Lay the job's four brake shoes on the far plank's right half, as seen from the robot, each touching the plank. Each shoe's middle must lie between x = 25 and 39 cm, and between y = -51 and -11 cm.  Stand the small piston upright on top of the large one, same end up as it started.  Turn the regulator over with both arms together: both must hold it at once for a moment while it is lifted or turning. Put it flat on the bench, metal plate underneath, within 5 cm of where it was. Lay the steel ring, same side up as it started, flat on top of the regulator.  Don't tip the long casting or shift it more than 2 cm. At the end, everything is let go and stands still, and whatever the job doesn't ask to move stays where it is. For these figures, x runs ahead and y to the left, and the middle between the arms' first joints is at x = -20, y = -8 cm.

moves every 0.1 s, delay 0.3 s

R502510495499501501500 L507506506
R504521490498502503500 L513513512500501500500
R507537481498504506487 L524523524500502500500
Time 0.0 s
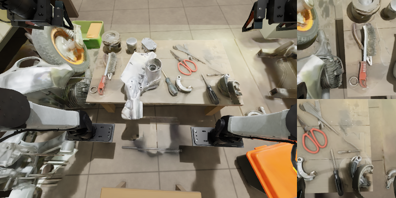C565 R583564337503587549600498498098 L420565344501588548600501496098

R509545474499504507487 L531530530499502500500
R508555468498504509484 L538539536498501500495
R508560467498503510489 L540544539498501500495
R507562467497502511485 L542545540498500500494
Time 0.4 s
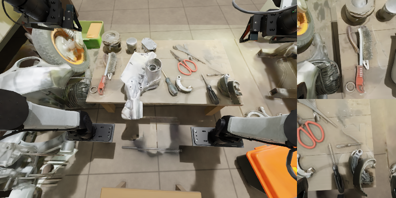C565 R585572334502590545600501494092 L425569348503587548600501492098

R506561469498501511490 L542545540498500500500
R505552475500500509489 L542545541498500501500
R503544479501499508493 L542545541498500501500
R502529487502498505493 L541544540498501501495
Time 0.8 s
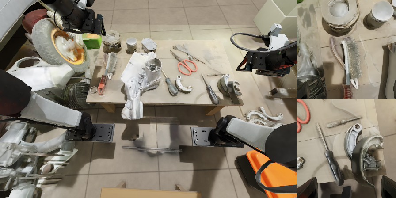C565 R590598320495593537597512481068 L442585364507588547599500485091

R501520492503497503500 L541539540499501500495
R500508498504497501500 L536526538
R499502501503497501500 L533515537504500499500
R500498503504497500500 L525506530505500499500
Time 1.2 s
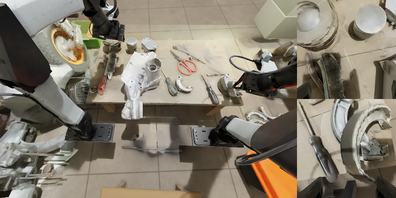C565 R592614312488594533595520476057 L456604376508591541598500481087

R500497504504498500500 L520502526505500499500
R500497504503498500500 L512496518505500499500
R500497503503498500500 L508492515505499499500
R500498502 L506489512505499499500
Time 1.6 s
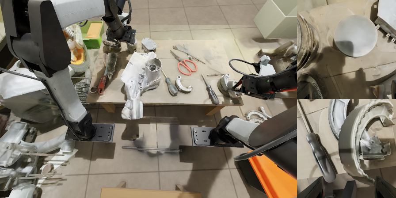C565 R592616311487593534595521478057 L465614385509592539598500479086

R500498502 L506489511505499499500
L506489511505499500500
L505490511505499500500
L504492508503500500500
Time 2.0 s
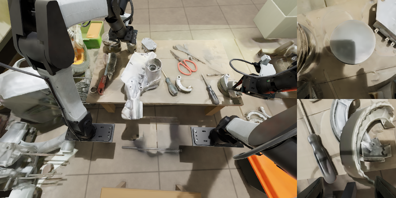C565 R592615312486592535595522479057 L467615386509592539598500479086

L502496504
L500499502
hold
hold
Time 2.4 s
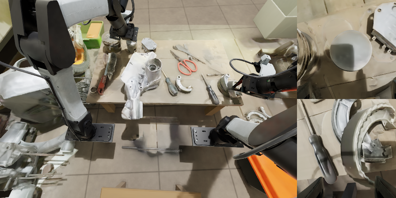C565 R592615312486592536595522480057 L468613389509590543598500479086

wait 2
R503504509500502500500 L502502508
R506508518500505500500 L505505516
R505517522498507502500 L506513523
R502524520496509503500 L506518525
R497530510495508504500 L503522518
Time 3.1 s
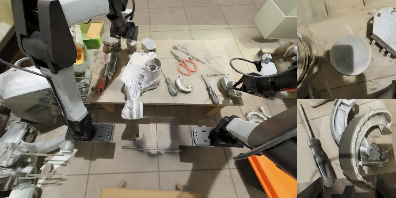C565 R594615314488591539596521481057 L469613391509590544598500479086

R494531502494507503500 L500523510
R493529497494505503500 L498522505
R494526496495503502500 L497525501
R496518496495503502500 L495530495
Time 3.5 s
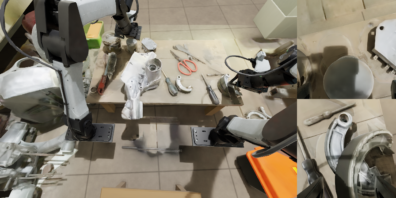C565 R595620322490591541595521477057 L471618398509590542598500479086

R497512496495502501500 L494534492496500501500
R499507497496502501500 L494527492496500501500
R499506497497502500500 L494519492496500501500
R499506497497502501500 L494513493497500501500
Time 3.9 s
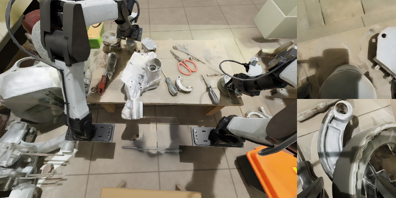C565 R593627322489591540594522475057 L472623401510588546598500479086

R499506496497501501500 L495512494
R499506496497501501460 L495512494
R498506496497501501460 L494512494
R497505497497501501465 L496509495
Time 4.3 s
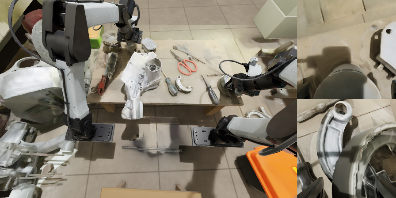C565 R593627322490591540594522474057 L472626400510589545598500479086

R497504497498500501467 L498505497
R497504497498500501467 L499502499
R497504497498500501467
R497504497 L500500500500500500460
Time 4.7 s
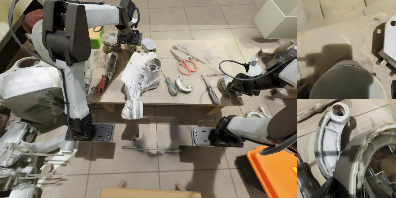C565 R594627322490592539594521473034 L471628399509590543598500479086

R497504497 L500500500500500500460
R497504497 L500500500500500500460
R497504497 L500500499500500499460
R497504497 L501500499500500499460
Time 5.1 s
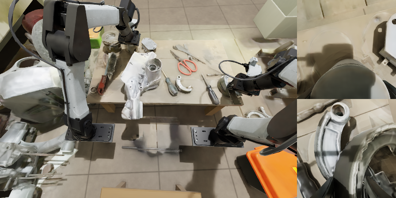C565 R594627322491592539594521473034 L471629399508590543598501479063

R497504497 L500500499500500499460
R497504497
R497504497
R497504497
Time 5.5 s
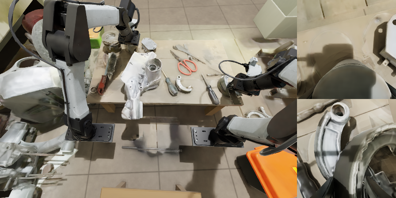C565 R594627322491592539594521473034 L471629399508590543598501479062

R497504497
R497504497
R497504497
R497504497
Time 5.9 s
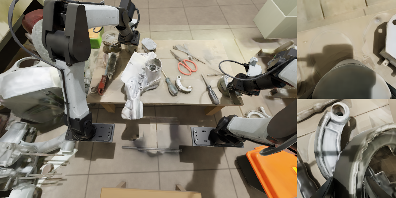C565 R594627322491592539594521473034 L471629399509589544598501479062

R497504497
R497504497
R497504497
R497504497
R497504497
R497504497
R497493497 L500490499
R497482497 L500481499
R499468501 L501465501
R502456508 L501451504
R507452528507496493490 L498437503506500499490
R510452545511493489490 L495424505510500498490
R509462562511489486490 L490419502512500497490
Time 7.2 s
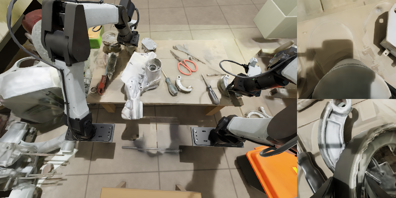C565 R591625318486594531593523471034 L470628395507593537598501479062

R508472572509487484490 L489417502515500497490
R509480581509485483490 L492426503515500497490
R510483583510485481490 L495439503513501498490
R511486584510484481490 L498455505511501499490
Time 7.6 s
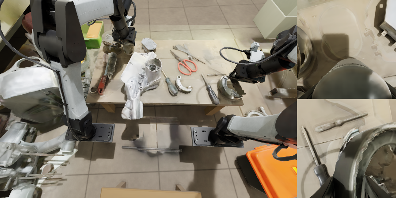C565 R591616328490593534596518479034 L467621390506595531598501479062

R510487584510483480490 L500464507509501499490
R510490585510481479490 L501467508509501499490
R510492585511481479490 L501466509509501499490
R509497578510482480490 L501466510510501499490
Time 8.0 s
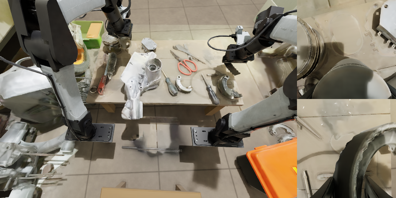C565 R591617357498592539600502499034 L464610388507593536598500480062

R509501572510483481490 L501466510510500499490
R508505555508487485490 L501468509510500499490
R508507541507490488490 L501474508508500499490
R507505526506493492490 L501486505505500500490
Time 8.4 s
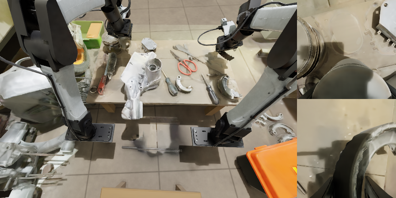C565 R592622379505590544598487515034 L464610388507593535598500479062

R507503520507495494490 L500497503
R506500516506497495490 L500503501
R504504510504497496490 L500504501
R503505505502498497490 L500504501
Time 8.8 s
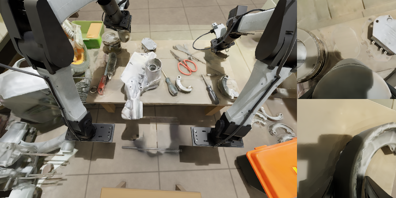C565 R593632390508588546594478525034 L465601390510590543598499479062

R503500504502498497490 L500504500
R503494506503498497490 L500504500
R503493505502498498490 L500504500
R503493505502498498490 L500504500
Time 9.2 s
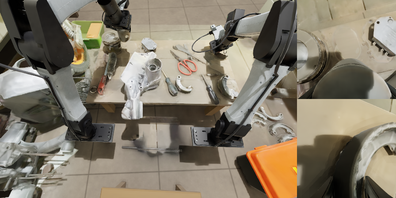C565 R593636393510586550593475525034 L464600390509589544598500479062

R502493505502498498490 L500504500
R502493505502498498516 L500504500
R502493505502499499516 L500504500
R502494505502499499514 L500504500
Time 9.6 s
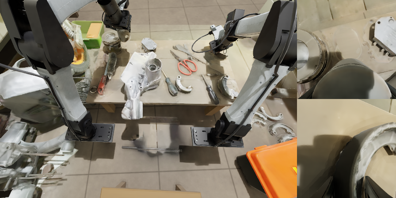C565 R593636393510586550593474526034 L464600390509589544598501479062

R502494504 L500504500
R502494504 L500504500
R501495504 L500504500
R501496503 L500504500
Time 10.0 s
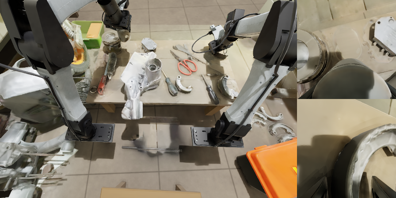C565 R593635393510586550592473527049 L464600390509589544598501479062

R501498501 L501504499
R500498501 L501504499
L500504499
L499504499
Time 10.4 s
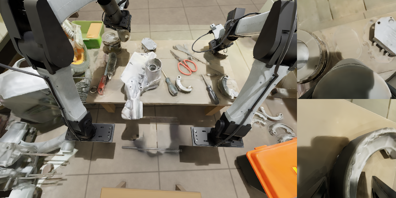C565 R594634394510585551592472527049 L464600390509589544598501479062

L500503499
L500503499
L500502499
hold
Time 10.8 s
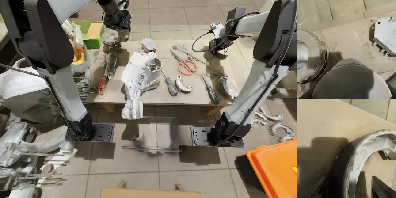C565 R594634394510585552592472527049 L464601391509589544598501479062

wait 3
R500490499 L490498505
R500479499 L481494511
R500463501 L466488521
R500448503503500500500 L454478531
R492443505505499500500 L454477534504502498490
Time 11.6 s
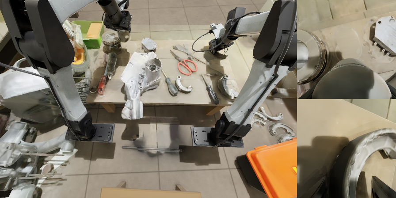C565 R593634394510586550592473528049 L463602391508590543598501479062

R483446506507498501500 L459483532504504498490
R462461503505496503509 L475498522503505498490
R442473500503494506509 L487509515502506497490
R427483499502493508511 L498512509502505497490
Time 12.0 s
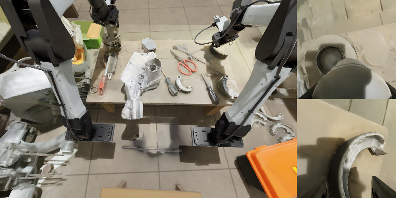C565 R593625393510587548592474528049 L448600398505591541599502484062

R421486498503493510507 L503516502501505497490
R420491496502493511511 L504519498499504497490
R420496494501493511508 L503515497499503498490
R421501493501494512511 L503503499501502498490
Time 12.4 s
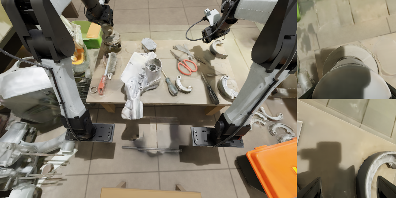C565 R575617395502586551590477536062 L440603405506590544598503482062

R421504494501494512508 L502503497
R421510492499494512511 L502503496
R421515491497493511507 L502503496
R423520493496493511510 L502503496
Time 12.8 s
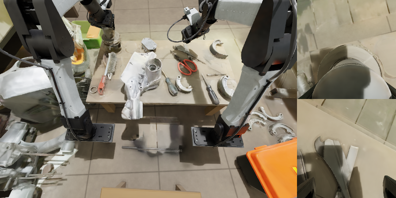C565 R548615395489584553588483545077 L441608405507590544598502480062

R424520496496494510507 L502503496
R435516498497495509508 L502503496499502498520
R443512499498496509505 L502503497498501498520
R459510499498497507500 L502503497498501498517
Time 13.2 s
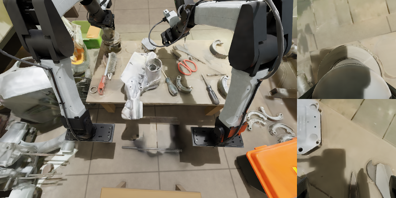C565 R525616392477582552584491553089 L441608405507590544598502480062

R470509499498498505500 L500497500
R482509499498500504500 L499497501
R490508500498500503500 L498497501
R494508500 L499497502
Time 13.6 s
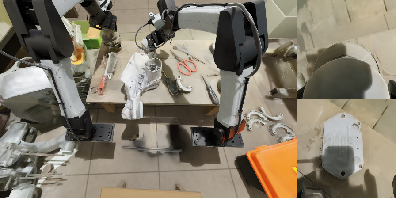C565 R505619392467581549581497559096 L441609404509590543598500479080

R495508500 L499497502
R496509500 L499497502
R496509499 L500497502
R497507499 L500497502
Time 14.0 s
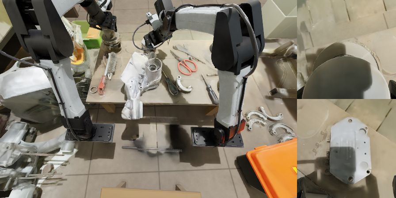C565 R502619392465580549580499559096 L441609404509590542598500479080

R498504500 L500497502
R498501500 L500497502
hold
hold
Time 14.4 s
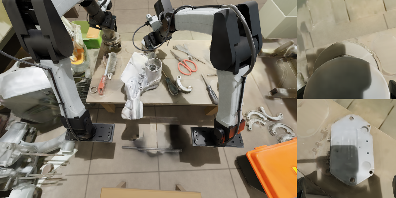C565 R501621392464581547581501559096 L441609404509590542598500479080

hold
L499502500
L500502500
hold
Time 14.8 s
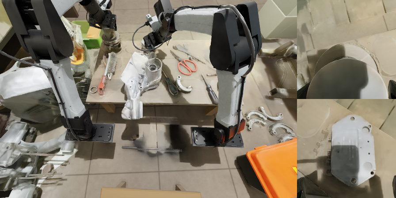C565 R501621392464580547581501559096 L441608404510590543598500479080

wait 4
R495499507
R490499515
R484501523
R481504528
R482509529
R484512526500501500500
R490519519
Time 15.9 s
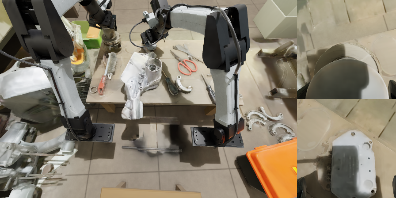C565 R496620398463580548580501560096 L441608404510590543598500479080

R493524512
R498528505
R500529502
R502526500
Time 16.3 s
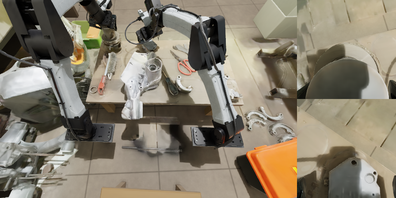C565 R490625407462579548580502560096 L441608404510590543598500479080

R505530495498501498500
R506529493496501497500
R507525491495501496500
R506517493496501497500
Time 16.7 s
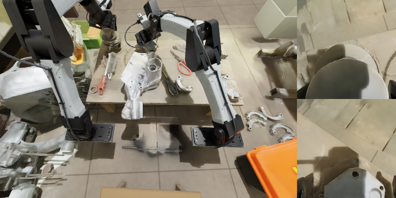C565 R488630410461577551580501560096 L441608404510590543598500479080

R506514493496501497500
R506514493496501497500
R506514493496501497500
R505513494497501498460
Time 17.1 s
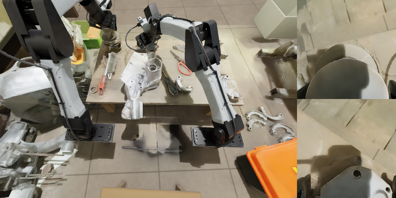C565 R489633409461577550580501560096 L441608404510590543598500479080

R504509496498501498460
R503504498499501499460
R502504498499500499460
R502504498499500499460
R501503498
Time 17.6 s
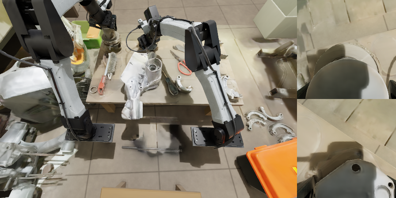C565 R489636408463579548580502560076 L441608404510590543598500479080

R502503498
R501503498
R501503498
R501503498
R501503498
R501503499
R501503499
R501502499
hold
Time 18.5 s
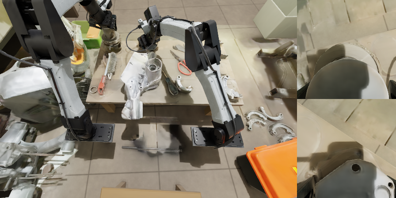C565 R489636408463579548580502559076 L441608404510590543598500479080

R501502500
R501502500
hold
R500490500 L500489500502500500500
R500479500 L500477500504500500500
R500462501 L500455501508500500500
R498445504503500501490 L500434503512500499500
R496438511504502509490 L500423502514500498500
R493432518507505516490 L501419500515499496500
R496432519504510525490 L504430492511498490500
R501433515499514531490 L507442486507496483500
